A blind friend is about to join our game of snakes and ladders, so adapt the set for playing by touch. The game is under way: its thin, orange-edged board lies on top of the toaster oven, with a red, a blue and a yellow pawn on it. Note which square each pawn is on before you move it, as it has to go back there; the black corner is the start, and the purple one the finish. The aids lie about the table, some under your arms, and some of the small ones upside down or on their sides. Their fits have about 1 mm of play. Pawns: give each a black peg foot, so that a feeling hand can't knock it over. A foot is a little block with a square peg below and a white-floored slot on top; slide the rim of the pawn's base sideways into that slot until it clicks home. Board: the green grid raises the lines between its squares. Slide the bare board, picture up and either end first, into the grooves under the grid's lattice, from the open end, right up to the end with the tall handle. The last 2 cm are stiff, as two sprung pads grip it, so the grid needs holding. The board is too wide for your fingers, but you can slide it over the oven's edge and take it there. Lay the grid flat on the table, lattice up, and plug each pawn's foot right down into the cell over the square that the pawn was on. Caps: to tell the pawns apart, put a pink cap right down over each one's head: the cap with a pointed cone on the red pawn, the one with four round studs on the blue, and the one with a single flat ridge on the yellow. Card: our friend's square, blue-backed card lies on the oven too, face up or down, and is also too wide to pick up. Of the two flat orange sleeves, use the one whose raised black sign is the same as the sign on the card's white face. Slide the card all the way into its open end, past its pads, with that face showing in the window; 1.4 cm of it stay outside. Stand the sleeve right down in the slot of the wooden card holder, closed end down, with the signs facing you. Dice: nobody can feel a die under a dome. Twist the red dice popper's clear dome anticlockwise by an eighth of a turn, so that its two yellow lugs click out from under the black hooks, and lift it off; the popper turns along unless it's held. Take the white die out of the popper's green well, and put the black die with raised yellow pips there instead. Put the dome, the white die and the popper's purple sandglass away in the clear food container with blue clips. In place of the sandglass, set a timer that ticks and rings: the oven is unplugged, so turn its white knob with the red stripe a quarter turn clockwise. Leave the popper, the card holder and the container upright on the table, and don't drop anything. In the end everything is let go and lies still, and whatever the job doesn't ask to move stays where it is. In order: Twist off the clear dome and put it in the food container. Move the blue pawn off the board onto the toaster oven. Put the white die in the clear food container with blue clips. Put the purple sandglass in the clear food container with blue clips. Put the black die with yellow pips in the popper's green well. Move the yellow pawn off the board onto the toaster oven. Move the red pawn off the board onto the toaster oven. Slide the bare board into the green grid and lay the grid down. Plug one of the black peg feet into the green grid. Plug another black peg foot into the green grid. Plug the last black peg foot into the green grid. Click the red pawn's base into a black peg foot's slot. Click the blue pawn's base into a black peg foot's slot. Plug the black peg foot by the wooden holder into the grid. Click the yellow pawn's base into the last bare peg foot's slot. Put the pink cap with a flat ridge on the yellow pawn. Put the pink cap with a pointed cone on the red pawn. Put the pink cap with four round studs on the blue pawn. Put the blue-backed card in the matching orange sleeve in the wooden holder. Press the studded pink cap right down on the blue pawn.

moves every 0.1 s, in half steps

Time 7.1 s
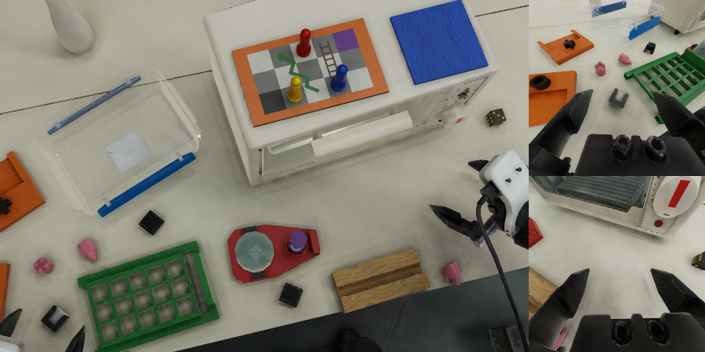C575 R566698299442563551569506572082e584665233 L433697255524551582597493476082e449668182

R509466487496502495500 L514466507497514504500
R517434474493506490500 L529432510493526508500
R524418462489508485500 L540426514491534509500
R524424458489510485500 L542442513492532506500
R522444463490508489500 L531464510495524503500
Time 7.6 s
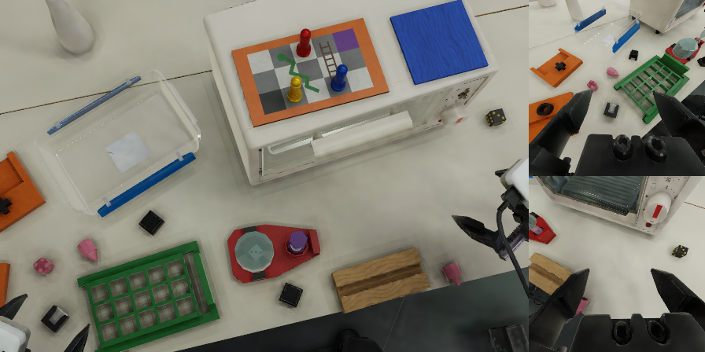C575 R570686292450572548573504568082e589658229 L438687257535558574591498458082e443661184

R529454458490510487500 L531470510495524503500
R536458450487512482500 L535474512494528505500
R530468460489510485500 L529480510495522504500
R527470463491510486500 L528488509493522503500
R529476462491512486500 L528490507493522503500
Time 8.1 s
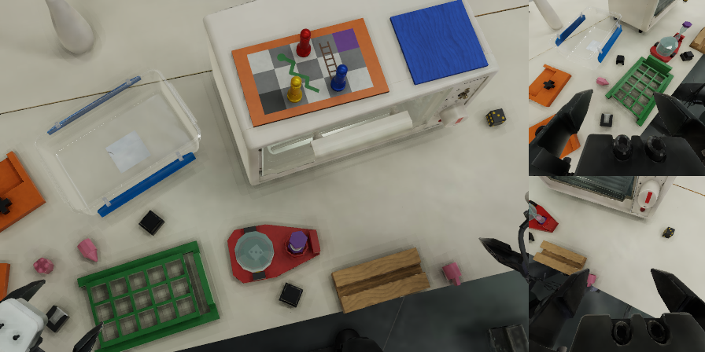C575 R577679283462582544578502563082e591651224 L444683259545563564582500443082e439657188

R533478458488512484500 L527490510493524503500
R520482477495508489500 L518494505496514500500
R512488492497504495500 L519494507496516502500
R506496499 L522492509495520503500
R508500498 L525490510494522505500
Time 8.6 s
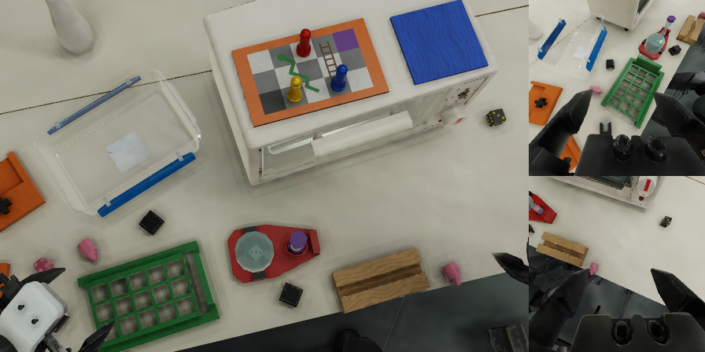C575 R579677279468585542579500561082e592648221 L449681261551567553572500431082e435653193

R508500498 L516494506496514502500
R508500498 L512496503496510500500
R506500499 L513494505498510501500
R504500500 L515492508496512502500
L514492507496512502500
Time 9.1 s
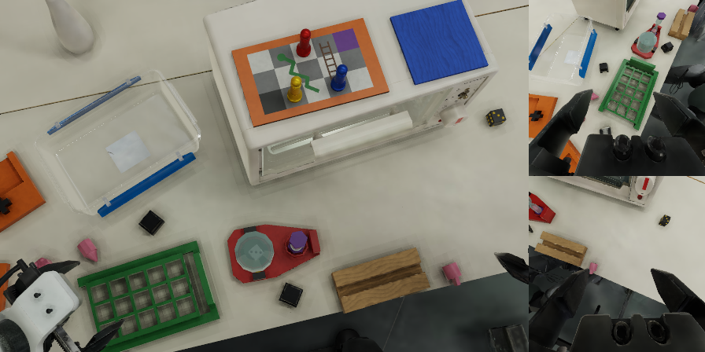C575 R579677279469585542580500561082e592648221 L453680262555570546565500424082e434651197

L514492507496514502500
L509494505498510501500
L504496505
L502496504
L500494504
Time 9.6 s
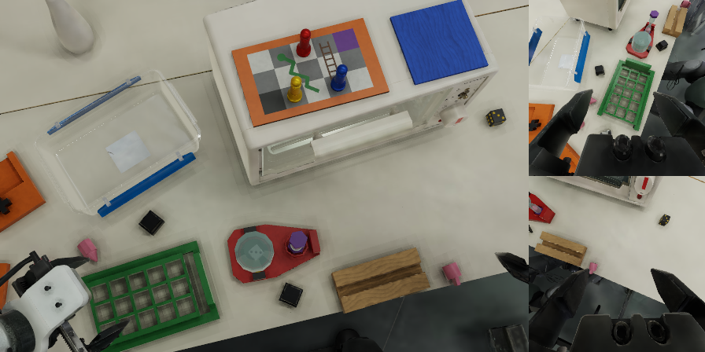C575 R579677279469585542580500560082e592648221 L455680262557571541560499420082e433649199

L497494504
L497494504
L497494504
L497494504
L499496503
hold
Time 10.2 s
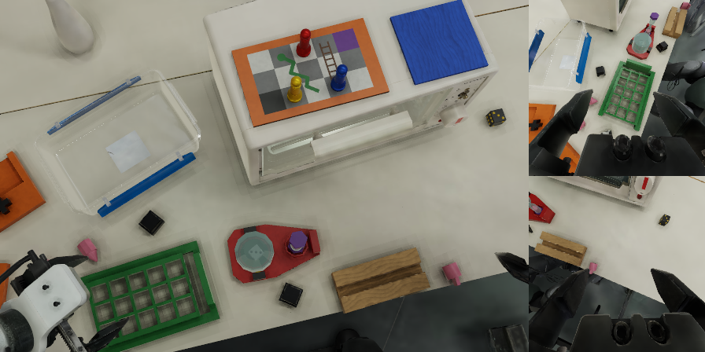C575 R579677279469585542580500560082e592648221 L454679262557571542560499420082e433649200

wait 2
R474506501503486505495 L523506507500516504500
R449512504505472511495 L546514514499532507500
R429520505506462517491 L565522516496542511500
R421524502505458520494 L567534510494544510500
R418526499505458520491 L562540506491544513495
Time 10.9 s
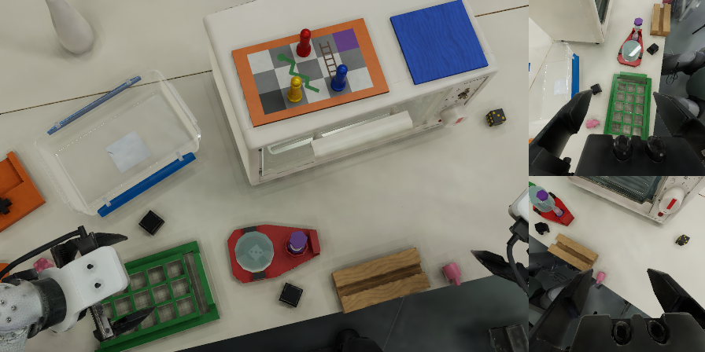C575 R569679281454580538566503575071e591651223 L465679267562573529538505408081e432648210

R418526499505456520494 L560544505491546513495
R420526498504456518491 L558542506490544516495
R421526497504458518493 L555540509492544515500
R420528496502458519490 L553538510492544517500
R420528496503458521493 L551536514494544516500
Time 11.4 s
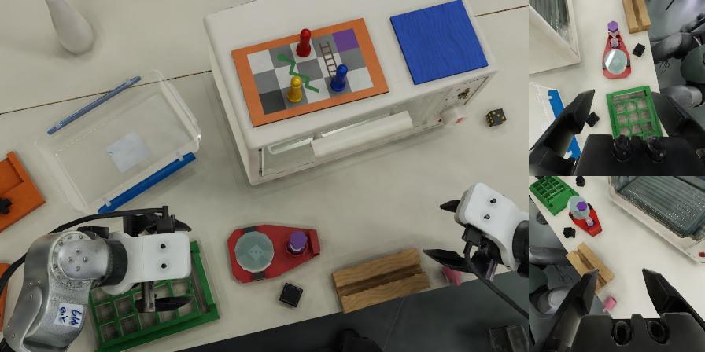C575 R553684282434571524539506592056e590655228 L479685271562578506505503400076e436653226

R422528495504458518491 L552532515496546515500
R423530492504458518494 L551530518496546515500
R423530492504458518492 L549530519498546514500e542492571
R423530492504458518495 L547530520499546516500e548484568
R428528492503460516500 L539528517498544514500
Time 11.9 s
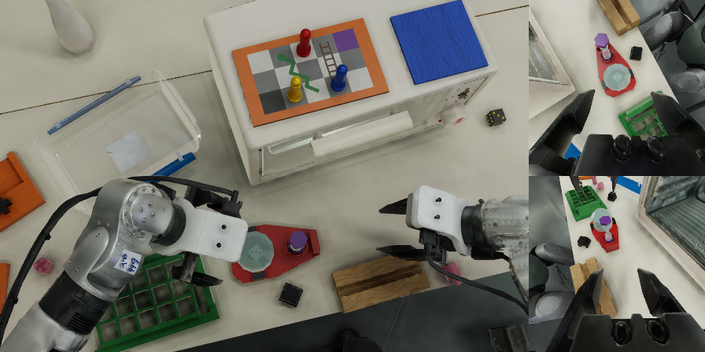C575 R537689282421561506511504599044e585662236 L491689275553583485471501404076e445653241

R437524492504464514500 L535524512496540511500
R447520492503470512500 L518518514501532511500
R456516492502474510500 L510508511502520508500e523478525
R463512493502478508500 L503504505503510505500e507474514
R468508493503482507500
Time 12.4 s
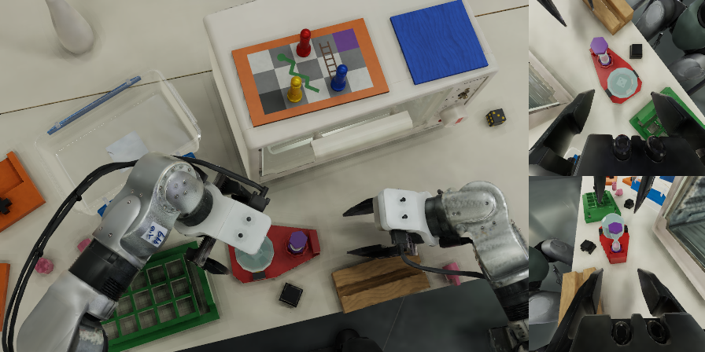C575 R529693282417555492492502600044e579667242 L493692277545586476456498410076e451651248

R471504494503486507500e492498517 L507500497
R473502495503486507500e494494516 L507496501
R471500496502488508500 L505494502
R471500496502488508500 L504496500e501478506
R471498496502490508500 L504498500e498476505
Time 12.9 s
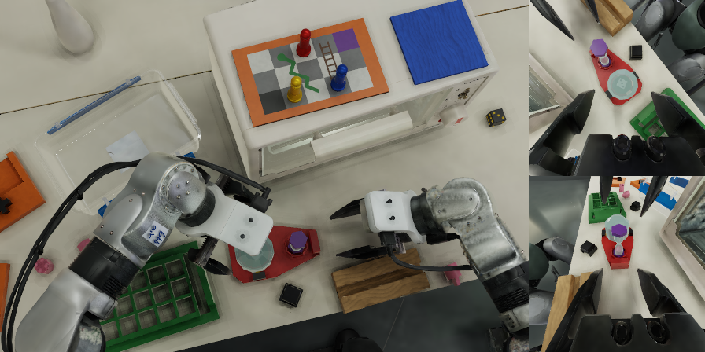C575 R525695282416553487485501599044e578667245 L494692278545586476455499411076e451650249

R480496496503492505500
R485496496502494504500 L503504496
R488494497502494504500 L498500501
R488494499502496504500
R488492497502496504500
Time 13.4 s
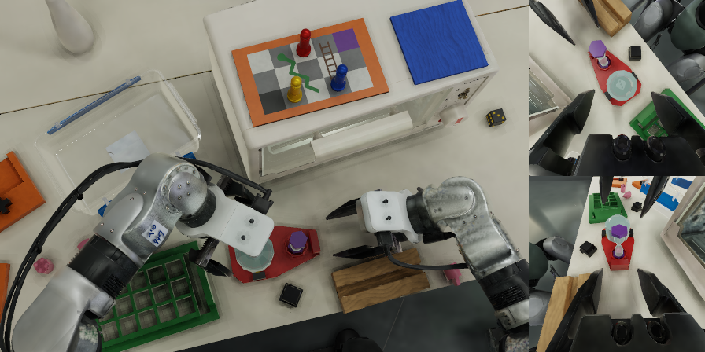C575 R524695281416553486484500599044e577667245 L494692277545586475455498411076e451648249

R488492497
R490492498
R495496498
R497496499
hold
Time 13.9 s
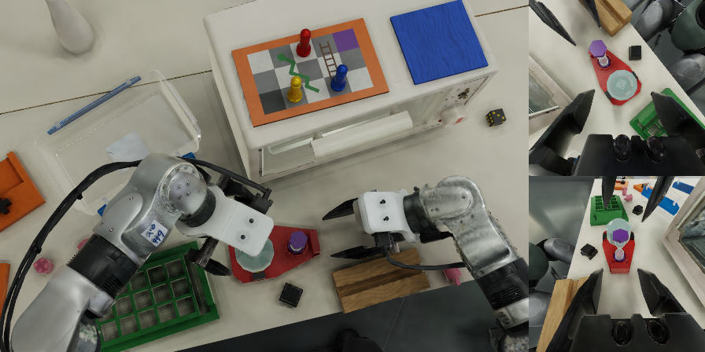C575 R523695281416552485482500598044e576668246 L494692277545586475455498411076e451648249

hold
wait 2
R491510500 L505514497
R485520501 L510526498
R483526501 L511532495
R490526502 L507532497
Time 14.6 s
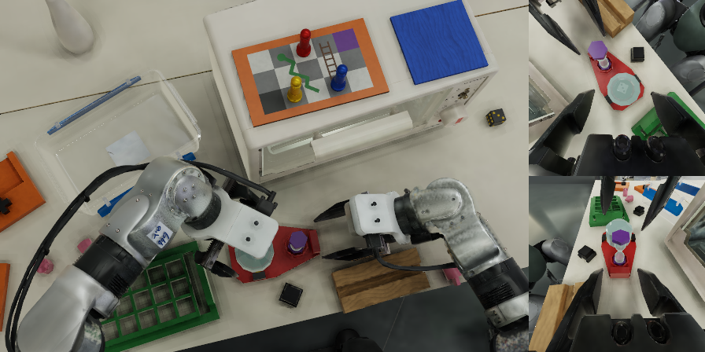C575 R520697281415551484482499598044e575669246 L496695277546585475455499411076e452649249

R496518502 L503522496
R496514502 L503520496
R494512501 L505520496
R488512499 L506522493e504498503
R488512499e498496505 L506520493e504498503
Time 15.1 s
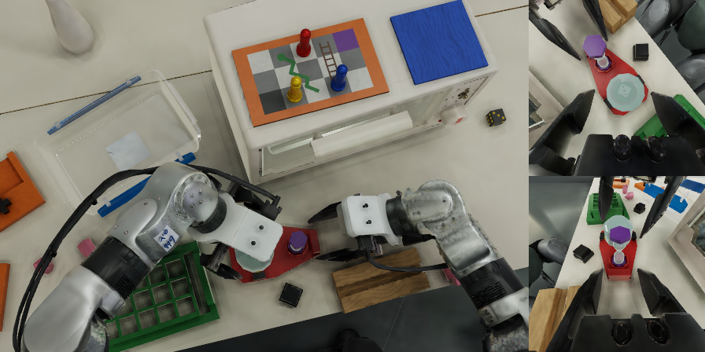C575 R518699281415551485482499598044e573670246 L497699277545586476455499411076e452650249

R488512499e498496505 L506520493
R494510496 L506514495
R497506499 L506510495
L500506496
R500502500498500501460 L502504495498500501460
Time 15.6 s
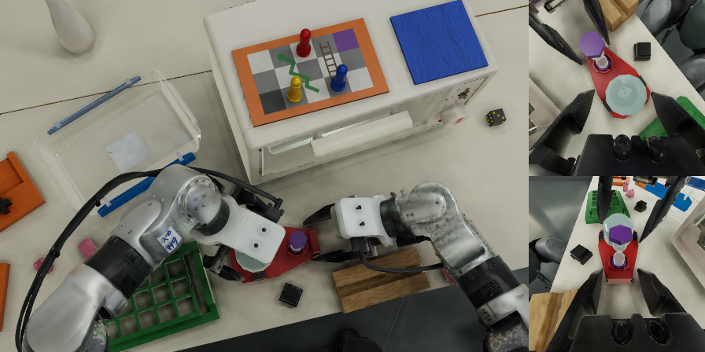C575 R517700281416552485482499598037e573670247 L497700276545586476455499411069e453650250

R500502500498502501460 L502504495498500501460
R500502500500502500470 L500504496498500501460
R500502500500502500471 L500504496500500500460
R500502500500500500471 L500504496500500500460
L501504497498500501460
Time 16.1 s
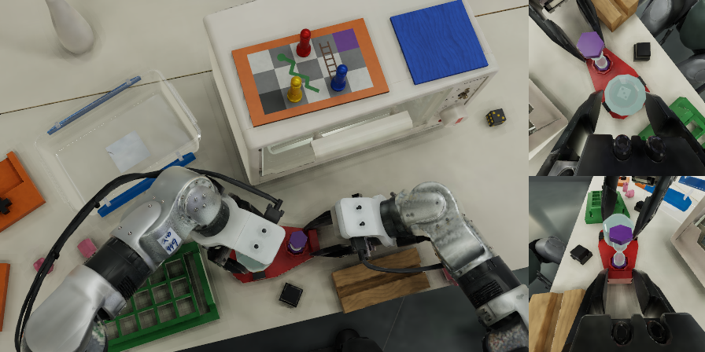C575 R517700281416551485482499598030e573670247 L497700276545586476456499410052e452650249

L501504497
hold
L501504497
L501504497
L501504497
L501504497
hold
L501504497
L501504497500484500490
L502504499500468500490
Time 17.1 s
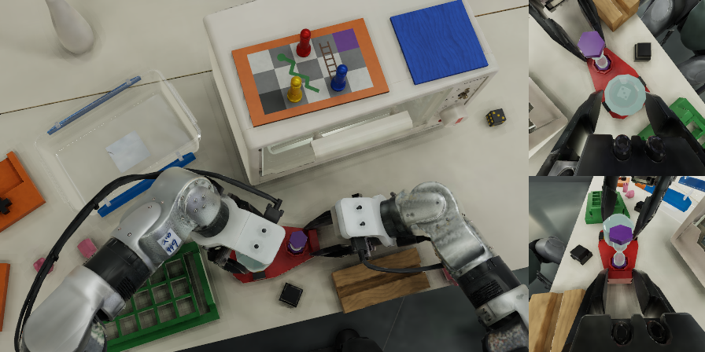C575 R517700281416551485482499598030e573670247 L497700276546586478459499409052e452650249

L502502499500458500490
L503504501498454501490
L503504501498454501490
L503502501497452499490
L503504501499452498490
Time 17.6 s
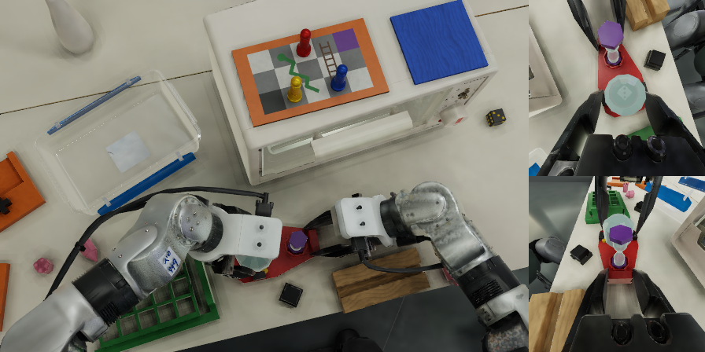C575 R517700281415551485481499598030e573670247 L497700276551586495492499400052e447650245

L502502499500452500490
L502502499498454501490
L502502499498454501490
L500502500498454501490
L500502500500454500490
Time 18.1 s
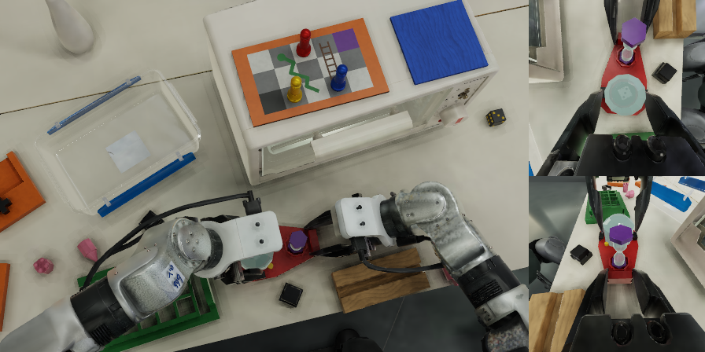C575 R517700281415551485481499598030e573670247 L498700277550586512526499403052e445652243

L500490500500470500490e505524496
L500478500500486500490e504510500
L502480499
L503484501
L503492501
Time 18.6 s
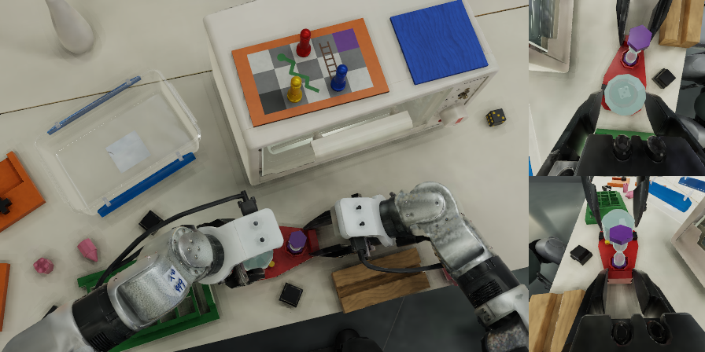C575 R517700281415551484481499598030e573670247 L497699276548586517536499407052e446655242

L503492501
L504494503
L504494503
L503494501
L499496503
hold
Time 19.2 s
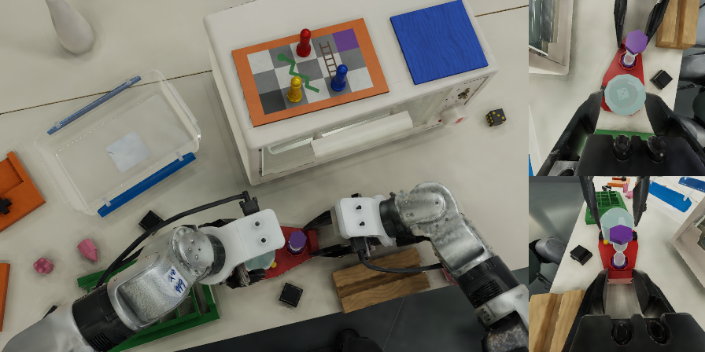C575 R517700281415551484481499598030e573670247 L498698276548586517535498406052e446654242

hold
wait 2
R500500500 L499484503
R500498500 L501466502
R500498500500500500514 L485450509501494502490
R500498500500500500511 L467442515503488501490
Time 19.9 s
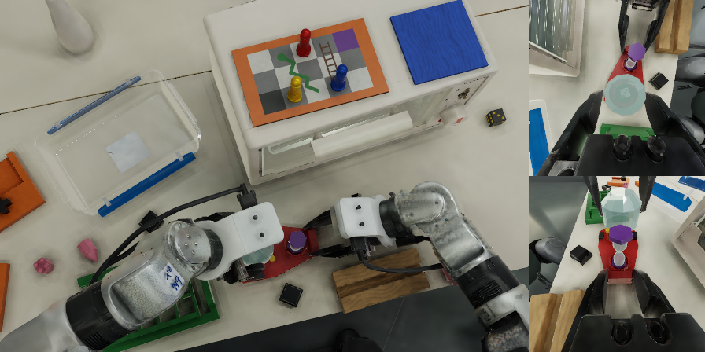C575 R517700281416552485482500598035e573670247 L496692278547586519537501407052e446651243

R500498500500500500509 L459452539506478499490
R497496499 L462464556507472497490
R497496499 L470476563507472497490
R504476500 L464480568507468497490
R512458501 L462482573507466497490
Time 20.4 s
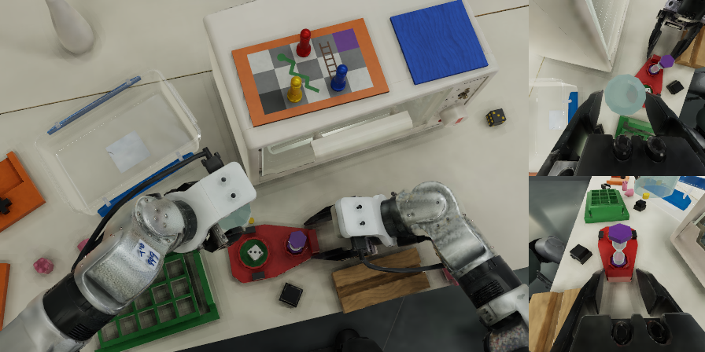C575 R518699281416552485482499598040e574669247 L489685289544584532554503416052e445648244

R513454500 L464484568508468498490
R508440498499508503500 L462486564508468498490
R505426496502516504500 L457488564508466498490
R503422496502520504500 L457488560508468498490
R501420511503528505493 L452488562508464498490
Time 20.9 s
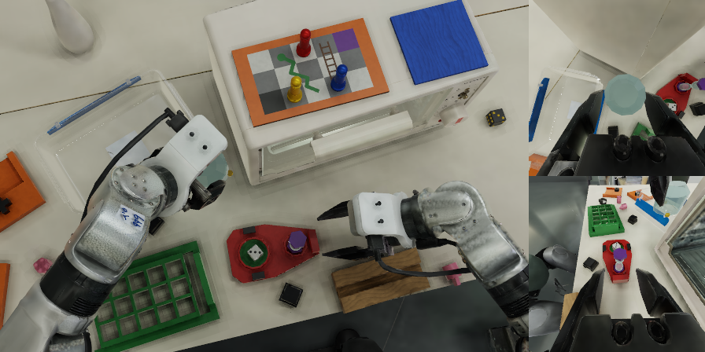C575 R520686280415552493491499600039e580663245 L482682302537581545572505431052e448647247

R506420526503536505493 L445488566507460497490
R507442523502528504500 L459492548504470498490
R509444529502530504494 L452494545504466498490
R513442538502536504495 L446498545503462501490
R520432546501544502491 L434502549502454499490
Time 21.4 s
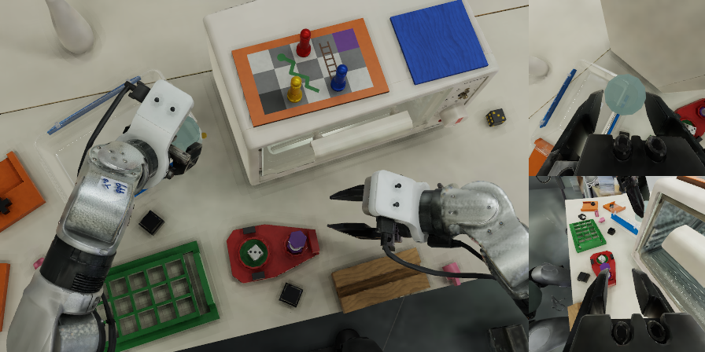C575 R522673286415551515515497599028e583659245 L473682313526579555588504452052e451647249

R521430550499546503494 L428506545500452500490
R522432551499546503490 L429514533497452499490
R526436554497548504493 L433518527497452499490
R528438555495548503490 L436524515496452500490
R531440556492548502493 L438526509494454501490
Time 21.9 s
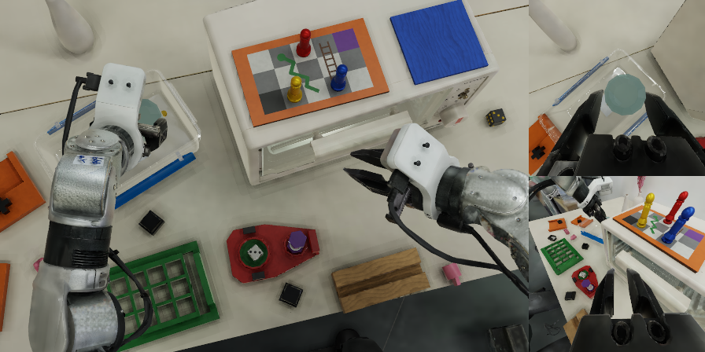C575 R526659298425550542547497588013e582654250 L460686319508581559599501486052e455647252

R522464538492532502500 L460516504494470501490
R522470538491530500500 L464524495492470502490
R527464547491534500500e490462525 L464530490492466502490
R521468541494528501500e495460518 L476526491494474501490
R522478543488530499489 L493542486490474498490
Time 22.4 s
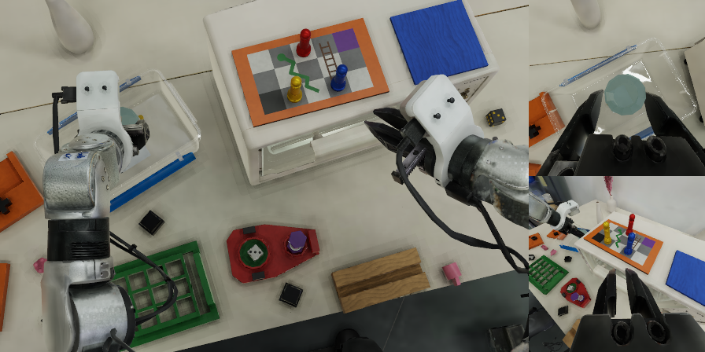C575 R531650306437552557566498575006e579647257 L452692317495584554600500510052e458648253

R521472554488534499489 L505556482488472497490
R519474544490528498500 L511548486489478496490
R524496551484528494500e484456518 L504536494496488500490
R524502555485530492500e482454517 L500530500
R518498553488528493500 L504528503
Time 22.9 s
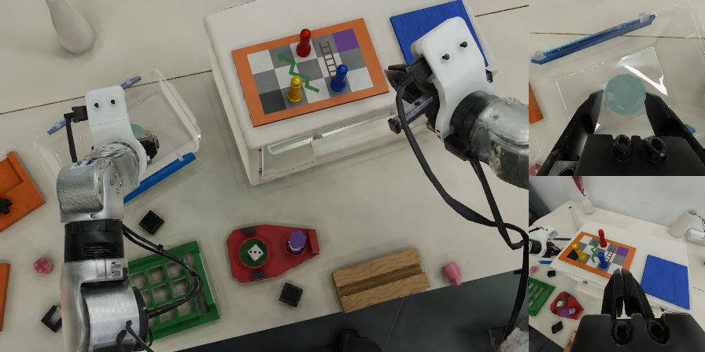C575 R534644318452558566580498559000e574639262 L454701315491587549598497522052e460652253

R513520542488520494500 L501516502
R510528535491512495500 L498506501501502506490
R512526534496510495500 L497502499501504506490
R507516530496508497500e495488503
R505512524497506499500e496486502
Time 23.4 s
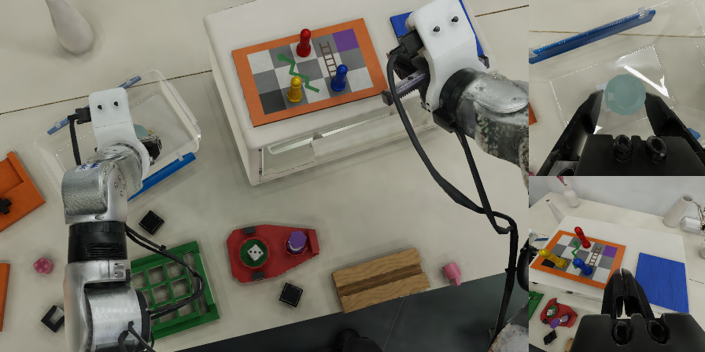C575 R536649324460563567585498552000e571637264 L454702316491586550598497521052e460653253

R503510521497506499500
R501510515
R501506517500504500500
R501506517
R501504515500504500500
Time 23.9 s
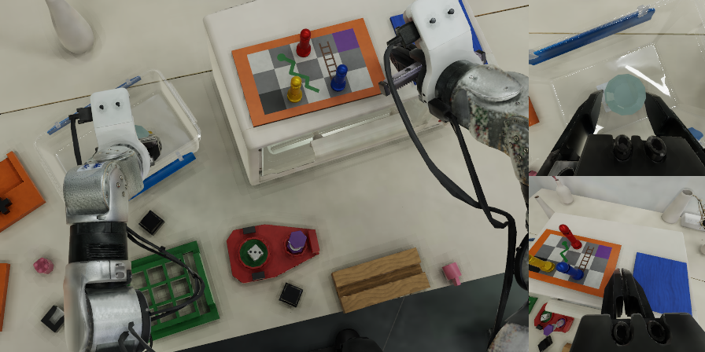C575 R537652327463565566586499550000e570636265 L454702316490586550598499520052e460653253

R501498511
R499494507
R500492504
R497492504
R497494504
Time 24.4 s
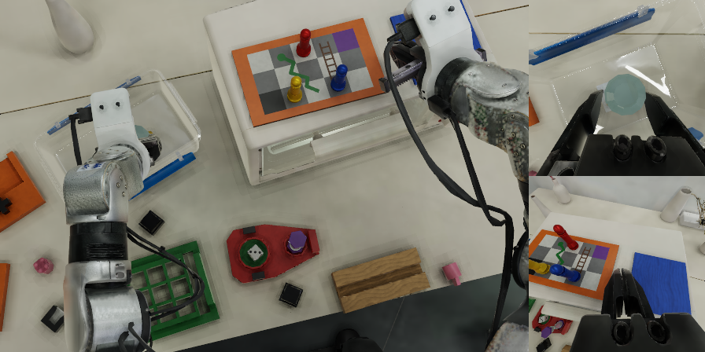C575 R537652328463565567587498549000e570636265 L454702315490586550598499520052e460653253

R497494504
R496496502
R498496501
hold
hold
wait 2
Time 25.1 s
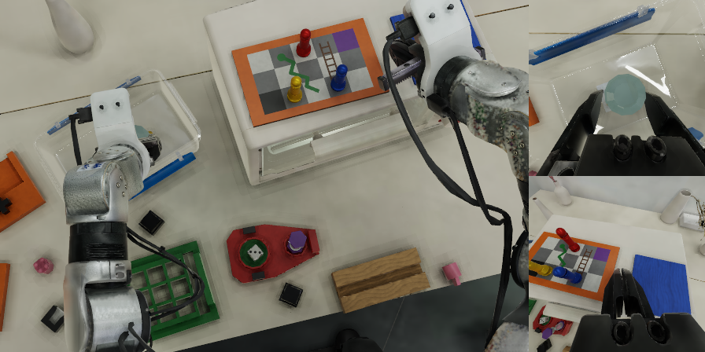C575 R537651328463565567587499549000e569636265 L454702315490586550598499520052e460653253

R501518506 L500500500500498500514
R502538513 L500500500500500500512
R503544512 L500500500500500500510
R502538508 L502496504
R494520501 L502472499
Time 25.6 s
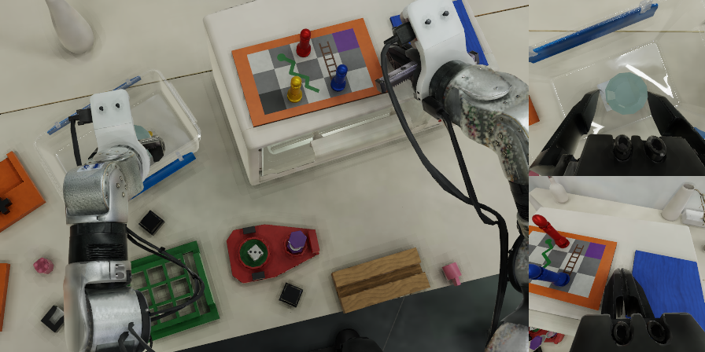C575 R537657330463564568587499549000e570639265 L454703315490587549598500521062e460653253

R488514497 L503448492
R482514491 L500428496501508497500
R477514489 L499426498501518497500
R468514484 L504444489501530497500
R463514482495498498500 L518464478502540499500
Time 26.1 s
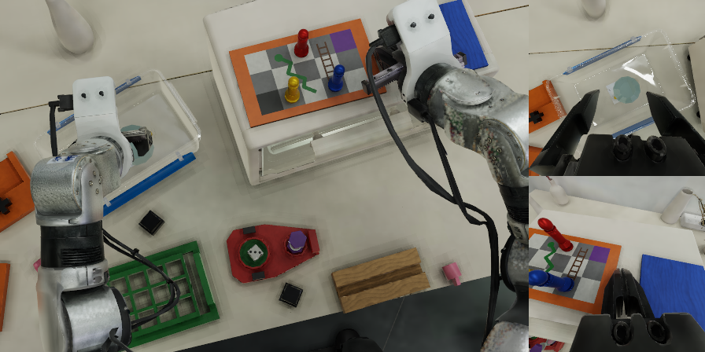C575 R533657330464562569588497548000e568640266 L452689313495586551599500510062e455649252

R458514480495496498500 L536474470505546497492
R458514480495496498500 L549480464505548497492
R458514480495496498500 L557482457505548497489
R455514479493496499500 L562482453505548497494
R470514483493496499500 L566486449505546496491
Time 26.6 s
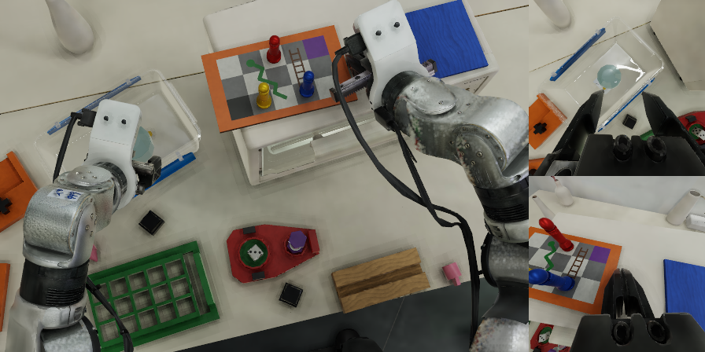C575 R525657328464563569588497548000e565642268 L461686305512584552597500477049e448652245

R482514486495496498500 L567490444505546496493e466498465
R496514491495496498500 L570492443505544496489e469494468
R496514491495496498500 L571496440502544495492
R496514491496496500500 L564500457499532494500
R497514493 L556498458500528496493
